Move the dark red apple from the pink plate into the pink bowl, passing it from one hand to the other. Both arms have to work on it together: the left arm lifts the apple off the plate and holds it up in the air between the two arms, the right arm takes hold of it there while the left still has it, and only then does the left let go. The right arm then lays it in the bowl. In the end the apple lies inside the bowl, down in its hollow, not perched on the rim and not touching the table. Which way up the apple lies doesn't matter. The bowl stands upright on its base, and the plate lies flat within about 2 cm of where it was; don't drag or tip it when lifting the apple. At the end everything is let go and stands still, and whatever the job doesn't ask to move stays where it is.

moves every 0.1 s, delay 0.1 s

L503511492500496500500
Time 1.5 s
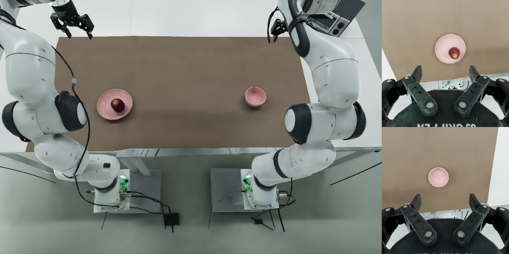C566 R606690434503600497600497492087e602650321 L386686432505600493600495492088e396652324

L506522485500493500500
L512541472501484501500
L517554459502476502500
L521563448503469503500
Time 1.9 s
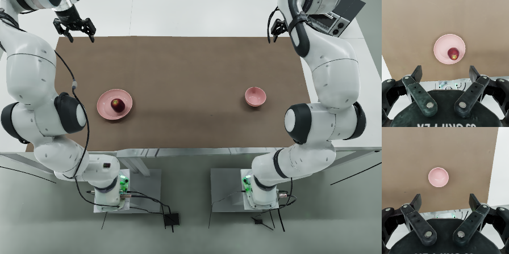C566 R606690434503600497600497492087e602650321 L387693431505600492600495502088e396651321

L521568442503465503500
L518569443503463504500
L515569446504462504500
L512569452504461504500
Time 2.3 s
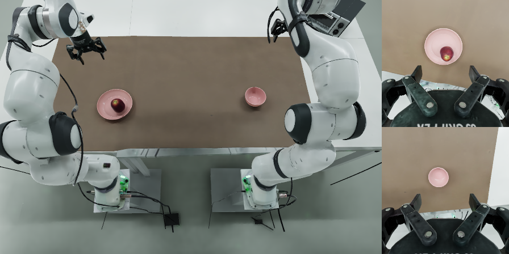C566 R606690434503600497600497492087e602650321 L394712419505600494593497536088e397649304

L509569456504460504500
L507571460504460504500
L507573463504461504500
L507570468504466503500
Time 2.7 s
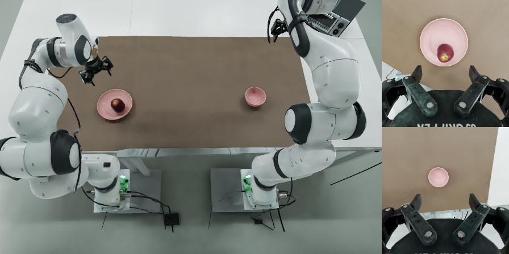C566 R606690434503600497600497492087e602650321 L397731410503600496575500566088e398650293

L507566473504470502500
L505553479504477501500
L503543483503482501500
L502524489503489500500
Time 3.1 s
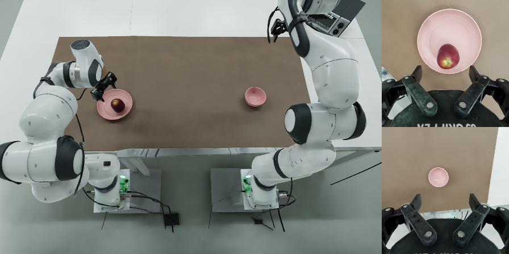C566 R606690434503600497600497492087e602650321 L399755403500600498550502587088e401651290

L501510493503493500500
L501501497503496499500
L501497498503497499500
L501496498503497499500
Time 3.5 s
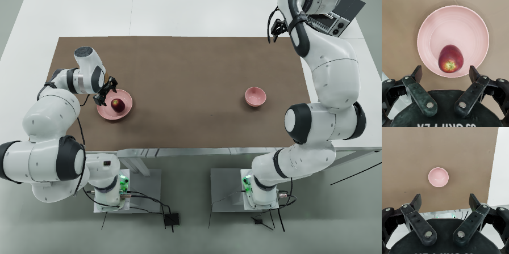C566 R606690434503600497600497492087e602650321 L399760401500600498544502590088e401651290

L501497498502498500500
L502497497502498500500
L502497497502498500500
L502497497502498500500
L501497497502498500500
L501497497502498500500
L501496497502498499500
L501497497
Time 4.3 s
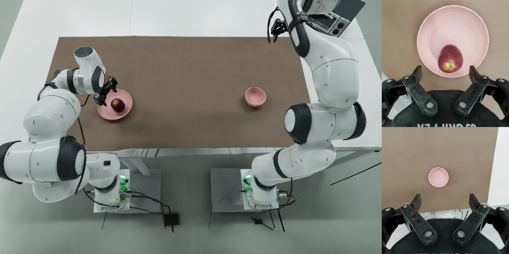C566 R606690434503600497600497492087e602650321 L399760401500600498543502590088e402651290

L500497497
L500498498
hold
hold
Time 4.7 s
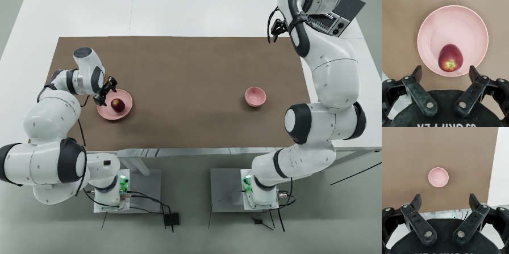C566 R606690434503600497600497492087e602650321 L399759401500600499542501591088e402651289

hold
L506510503
L512520507
L513535508
L512547508
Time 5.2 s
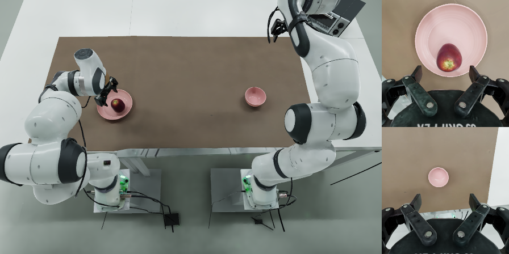C566 R606690434503600497600497492087e602650321 L401761401500600501542499591088e402651289

L508552508
L506553507
L505547507
L504541507
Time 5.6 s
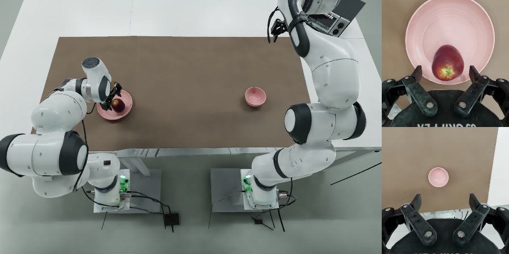C566 R606690434503600497600497492087e602650321 L402773402500600502542498591088e402650295

L504532506
L504525506
L504518505
L503512505
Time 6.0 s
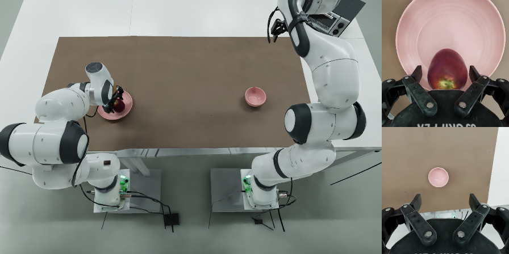C566 R606690434503600497600497492087e602650321 L402781402500600502542499591088e402649302

L503508503499501500460
L503505501499501500460
L503505501499501500460
L503505500498501500460
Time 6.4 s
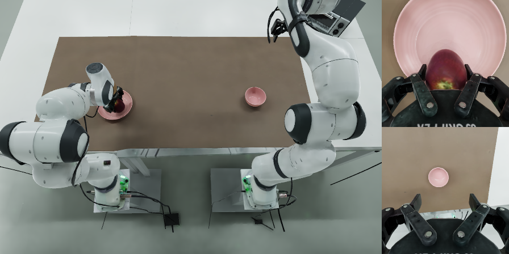C566 R606690434503600497600497492087e602650321 L402782402500600502542498591071e402649303

R488505500498503502500 L504490501498501500460
R476510500496506504500 L506476501498501500460
R454519501491513510500 L518453505500502498460
R436527502486518515500 L530431509502504496490
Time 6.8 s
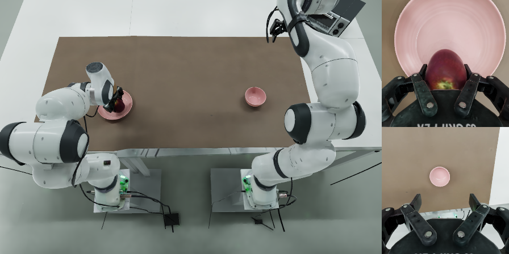C566 R604692434500600496599499488087e602650322 L403780402500600501542499591069e402650301

R427531504482524519500 L550422514507511489490
R425531506479527521500 L565422517511517483490
R428528508478529522500 L577434518515523477490
R432525507477530523500 L580445519516526474490
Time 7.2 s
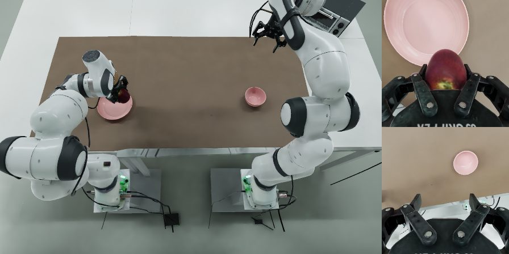C566 R585700432482597483594512468087e601652328 L414762407509599508547489588069e402650292

R435522506477530523500 L580457521518528472490
R438520504477531523500 L580465525519528471490
R439521502477531523500 L579472527520528471490
R439522501478532524500 L579477529519528472490
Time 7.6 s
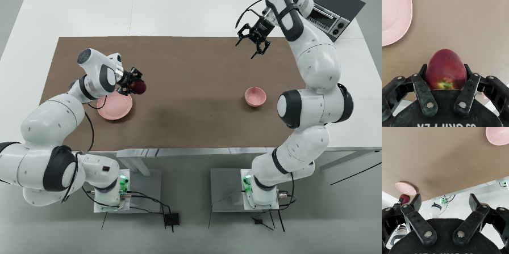C566 R564708434453583471575521437087e600654336 L438747412540589521559458569069e397651286

R437523500478532524500 L581483532519528472490
R435525498478533524500 L584488537519528473490
R431526495478532522500 L588492542519527474490
R426526492478531521500 L592494543519526475490
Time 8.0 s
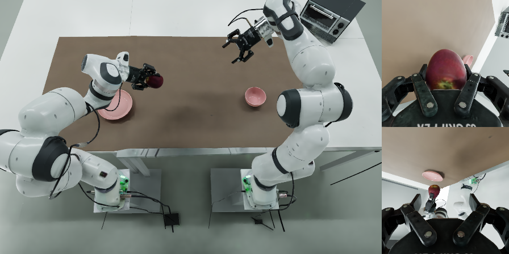C566 R543716436423558474542517411087e600655337 L464737417575563523554423535069e392650297

R430522489481526518500 L587497543516523479490
R436519487484523514500 L581499542514519483490
R449513488490516509500 L568501538511515488490
R459508490494512506500 L557502533509511491490
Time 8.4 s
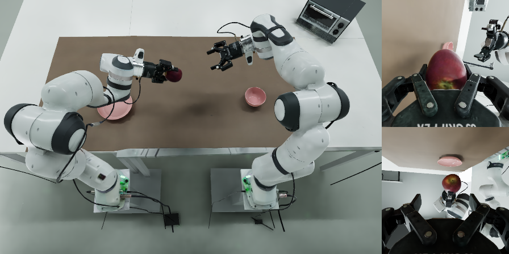C566 R523724436409539485519505402087e597654335 L486734424589542515541410513069e399650313

R476500493497507503500 L539503525506508494490
R488496495498505502500 L524504517503505497490
R496493497499504501500 L514504512502504499490
R499492499500504501500 L510503509502503499490
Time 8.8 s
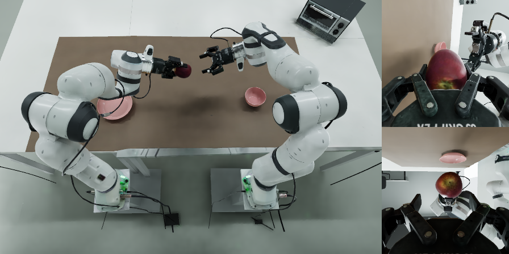C566 R513728434407535489512500401087e595654334 L498734430593535510535406505069e406652324

R499492498500504501500 L509504508502503499490
R499493498500503501500 L508505507
R499493497500503501500 L508505507
R499494497500503501500 L508506507
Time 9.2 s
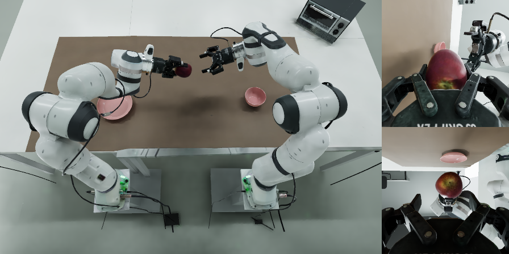C566 R513728434407535490511500401087e595654334 L498733430593535510534406504069e406652324

R499494497500503501500 L508506507
R499493498500503501500 L508506507
R499493498500503501500 L508506507
R499493498500503501500 L508506507
R499493498500503501500 L507506508
R499493498500503501500 L506505507
R499494497 L504504506
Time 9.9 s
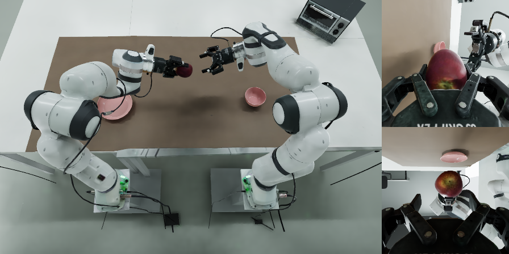C566 R513727434407534490510500401087e596654334 L499734431594534508534406503069e407653326

R499496497 L502501503
R499498497
R498500499
R498501500
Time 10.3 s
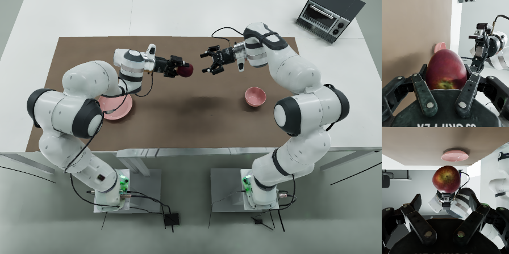C566 R514726433406534492509500400087e596653332 L500735432594534508534406502069e408654328

R498501500
R497501501
R497501501
R497501501
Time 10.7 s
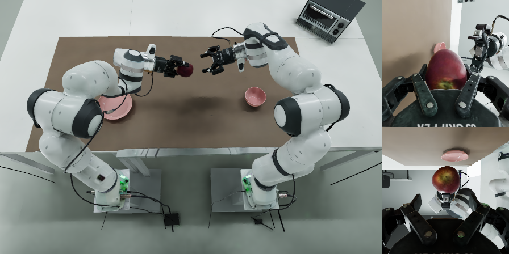C566 R514726433406534492509500400087e596653332 L500735432594534508534406502069e408654328

R497501501
R497501501
R498501500
hold
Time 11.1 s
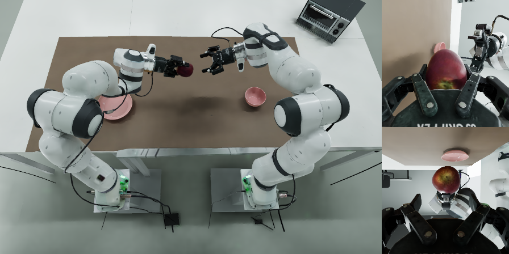C566 R514726433406534492508500400087e596653332 L500735432594534508534406502069e408653328

hold
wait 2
R490505500
R479510499
R469514498
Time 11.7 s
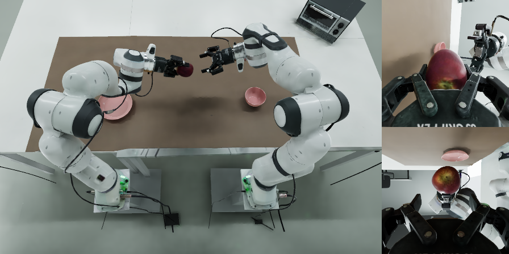C566 R512726433406534492508500400087e595653332 L500735432594534508534406502069e408653328

R463518497
R463519499
R465520502
R470519504
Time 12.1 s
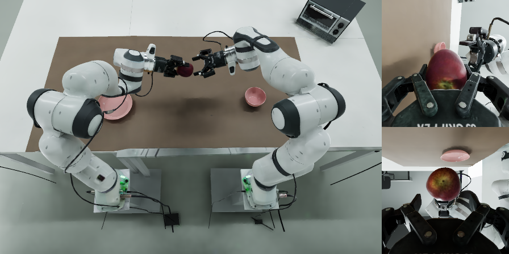C566 R504729431406534493507499400087e594653332 L500735432594534508534406502069e408653328

R474517506
R477514507
R480511509502498501500
R482509508502498501500
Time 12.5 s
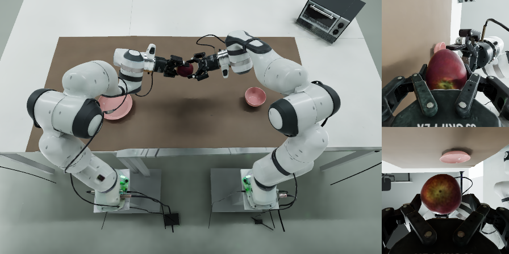C566 R496733429407535493506498400087e591654334 L500735432594534508534406502069e408654328

R483508507502498501500
R486507506502498501500
R489506507503497501500
R494502507503497501460
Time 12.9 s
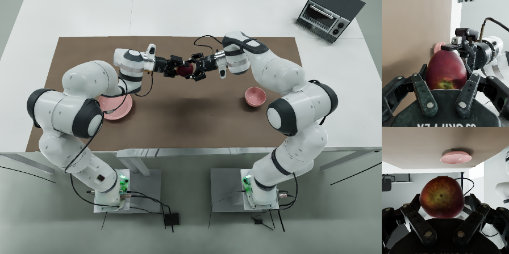C566 R493735430407535493506498400087e590655335 L500735432594534508534406502069e408654328

R498499507502497501460
R499499507502497501460
R496500502501496502460
R496501502501496502460
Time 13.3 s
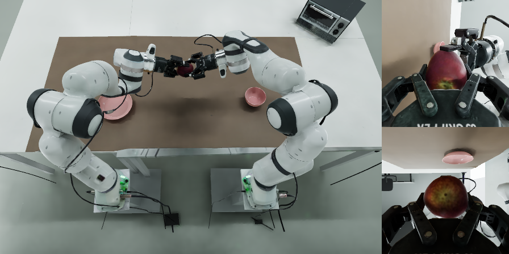C566 R494734431407536495505499400074e590655335 L500734432594534508534406502069e408654328

R496501502501496502460
R496500502501496502490
R496501502501496502490
R496501502501496502490
R496500502501496502490
R496501502501496502490
R496501502501496502490
R496501502501496502490
R496501501501496502490
R496501501501496502490
R496501501501496502490
R496501501501496502490
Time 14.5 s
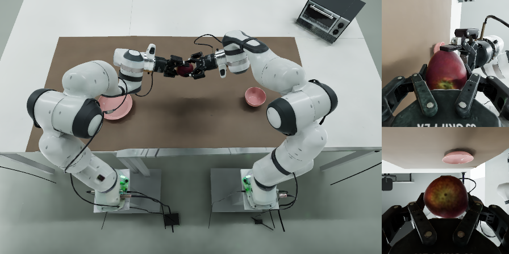C566 R493734431407536495505499400074e590655335 L500734432594534508534406502069e408654328

R497500500501496502490
R497500500501497501490
R497500500501497501490
R497500500501497501490
R497500500501497501490
R497500500501497501490
R497500500501497501490
R497500500501497501490
R497500499501497501490
R498500499501497501490
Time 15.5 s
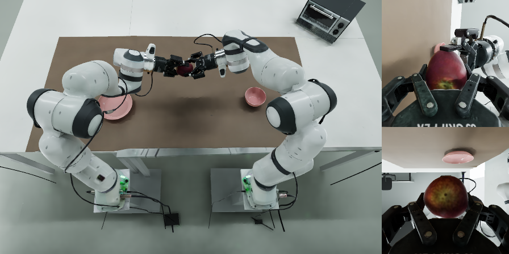C566 R493734432406535494506499400074e590655336 L500735433594534509534406502069e408654328

R498500498 L501500498
R498500498 L502500497
R498500498 L502500497
R498500498 L501500497
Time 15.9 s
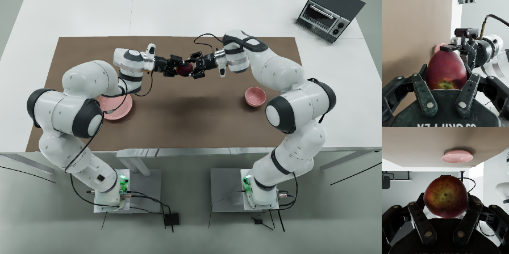C566 R493734432406534493507500400074e590656337 L500735433593534509534406502069e408654328

R498500498 L501500497499500500519
R498500498 L502500497499500500519
R498500498 L502499497499500500519
L501500497499500500514
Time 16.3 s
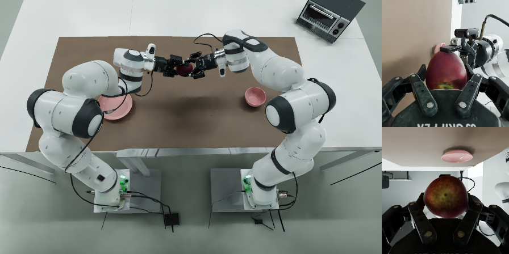C566 R492734431406533492509500400074e590656337 L500734433594534509534406502080e408654328

R503502504 L500501498
R505502505 L499502498
R506502506 L498502498
R505502505 L498502498
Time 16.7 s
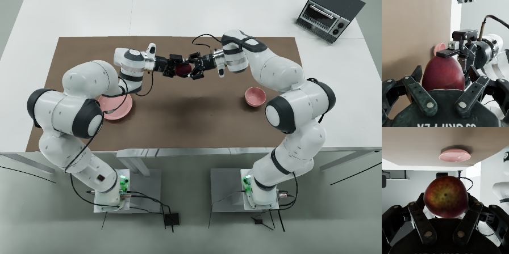C566 R491734430406533491510500401074e590656337 L500734433594534509534406501088e408654327

R505502505 L498502498
R505502505 L498502498
R505502505 L498502498
R505502505 L498502498
R519506505 L488498497
R531510503 L477494496
R555515500499501496490 L458487494
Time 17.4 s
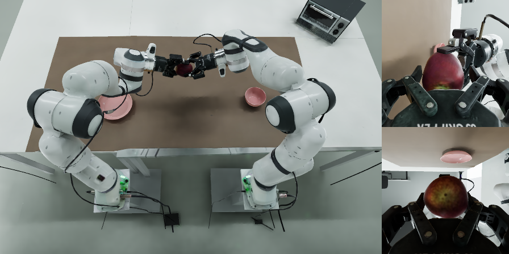C566 R493734431406534492509501400074e590656337 L500734433594534509534406502088e408654327

R574517494499500493490 L442480491
R589516487500501483490 L433473486
R596510480501502476490 L430470483
R594502473501503468490 L438472481
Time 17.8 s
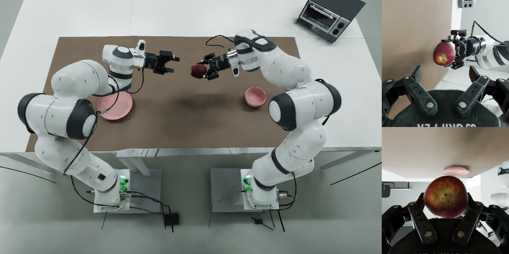C566 R516744435412546492509500400074e594655337 L486729435593535511535406503088e403652323

R590496469501504464490 L447475480
R585496467502505462490 L460481481499503500500
R582498467502506461490 L469486483499503500500
R582504467502506461490 L480493485499503500500
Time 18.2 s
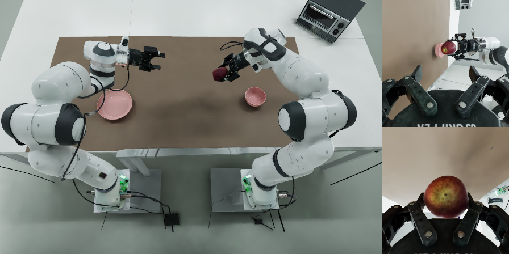C566 R545746431436577494508498400074e598651325 L471721433593534511534406502088e397650317

R583508468502506461490 L487498487499503500500
R585514469502505463490 L492500488498503500500
R586518469502505464490 L494501488499503501500
R577524471502504470490 L493501489
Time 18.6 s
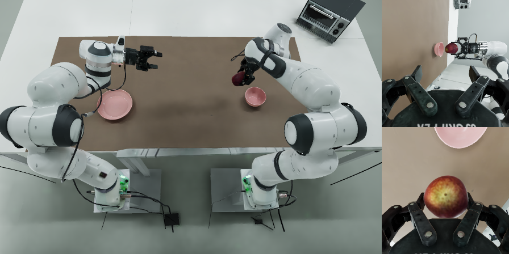C566 R572749426474596497504498400074e600649314 L469720432594533511533406502088e396650315

R569529473502504476490 L493501489
R550531478502503485490 L493501489
R537532481502502492490 L493501489
R520521485502502496490 L493500489
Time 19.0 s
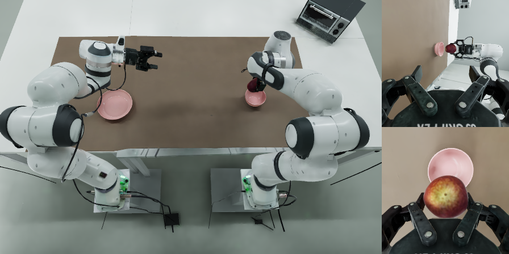C566 R591756422497600498501498400074e600649311 L469720432594534510533406502088e396650315

R510512487 L494499491
R503504490 L495498493
R501500491 L497499495
R501500492 L497499495
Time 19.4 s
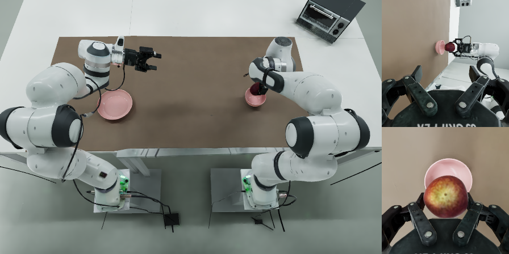C566 R596762420499600499500499400074e600649311 L468720431594534509534406502088e396650315

R501500491 L498499496
R501500491 L498499496
R501500491 L498499496
R501500491 L498499496
R501500491 L498499496
R500499492 L497499496
R500498493 L498499497
R500497494 L498499498
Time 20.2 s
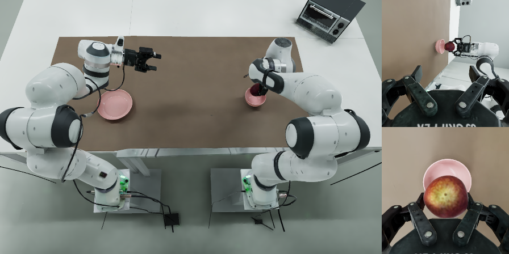C566 R596762420500600499500499400074e600649310 L468720430594534508534406502088e395650314

R500497496
R500498497
R500498498
R500499498
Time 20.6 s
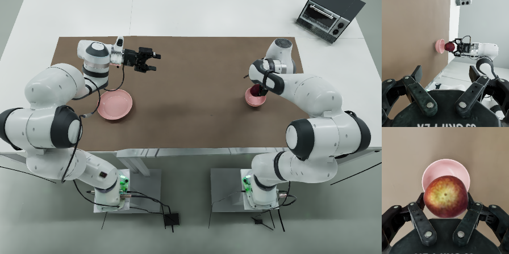C566 R596762419500600500500500400074e600649309 L467720429594534508534406502088e395650314

R500498498
R500498498
R500498498
R500499498
R500499498
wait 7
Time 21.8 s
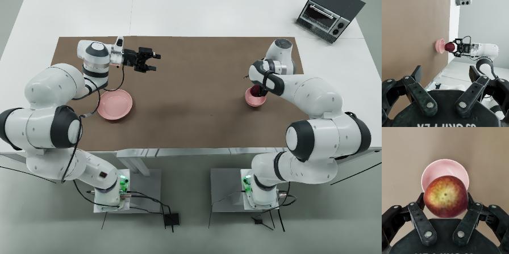C566 R596762418500600500499500400074e600649308 L467720429594534508534406502088e395650314

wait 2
R500510502
R501521504
R501532504
R501540504
R501542506
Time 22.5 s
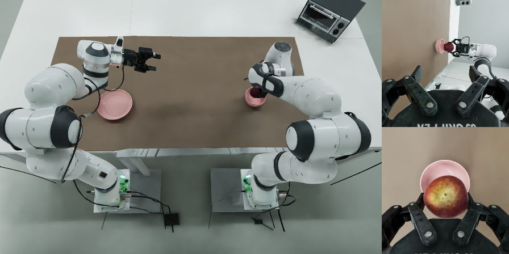C566 R597765418500600502499502400074e600649309 L467720429594534508534406502088e395650314

R500542507
R500537507
R500532507
R500526507
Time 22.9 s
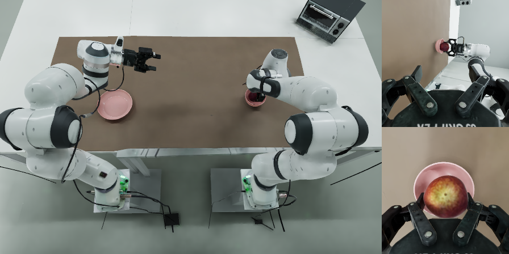C566 R597774418500600502499502400074e600649313 L467720429594534508534406502088e395650314

R500521506
R500515505
R500511504
R500509504498500500514
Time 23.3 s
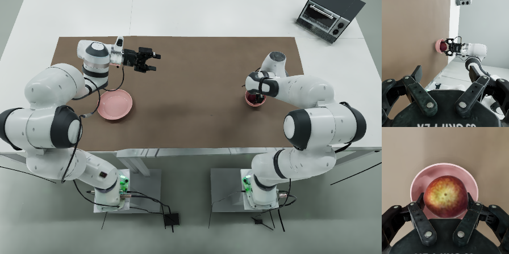C566 R597779418500600502500502400074e600649317 L467720429594534508534406502088e395650314

R500508504498500500505
R500508504498500500505
R500508504
R500508504
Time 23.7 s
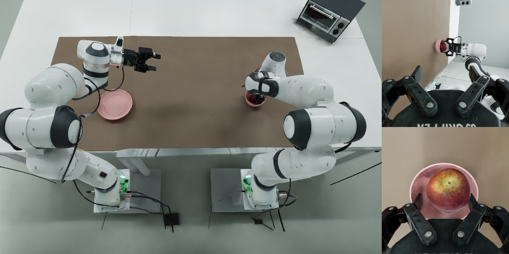C566 R597779418500600501500501400081e600649317 L467720429594534508534406502088e395650314

R500508505
R500508505
R500507505
R500505505
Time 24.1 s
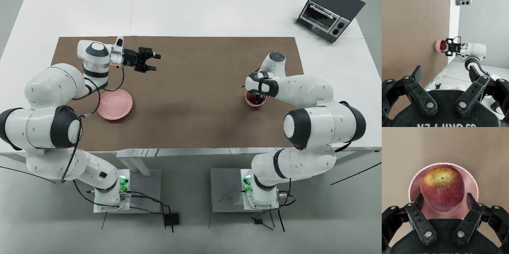C566 R597780418500600501500501400079e600650318 L467720429594534508534406502088e395650314

R500504505
R500504505
R500504505
R500490504
R500476503
R500455502
R500436500
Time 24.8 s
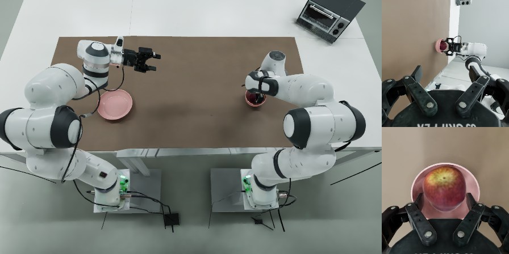C566 R597778419500600500500500400079e600649317 L467720429594534508534406502088e395650314

R500426498
R500424496
R500435494500500501509
R500447494500500501509
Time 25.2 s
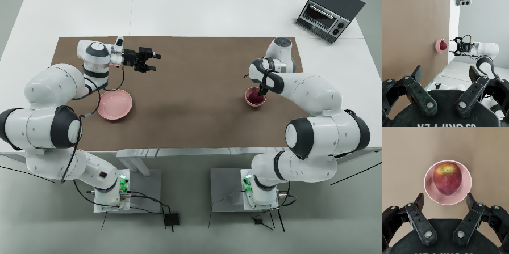C566 R597762420501600500500500400079e600649310 L467720429594534508534406502088e395650314

R499468495499500501509
R498483496
R498493496
R498497496
